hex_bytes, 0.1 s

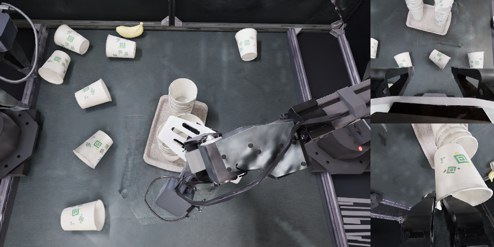R 54 483 178, 3 90 44, -87 -20 46, 3. L -277 432 252, 48 88 1, 4 -1 -100, 63. Camera 711, 4 92 40, 100 -5 0

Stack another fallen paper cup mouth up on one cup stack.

7FB82381380E7ED7E7FFF800800800800800800000
